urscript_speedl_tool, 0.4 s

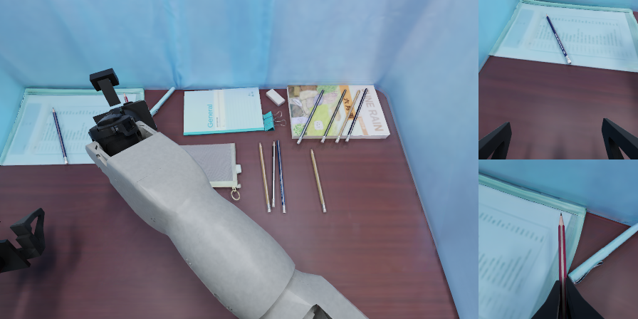R -253 479 341, -31 65 69, 91 0 41, 5. L -412 465 98, -16 51 85, 98 0 18, 79. Camera 553, 0 90 43, 100 0 0

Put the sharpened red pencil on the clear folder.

speedl(in_tool([0.029, -0.075, 0.080, 0.13, 0.00, -0.10]), a=5) # right
rq_move(255) # right
speedl(in_tool([0.002, -0.001, 0.001, 0.00, 0.02, 0.01]), a=5) # left
rq_move(27) # left
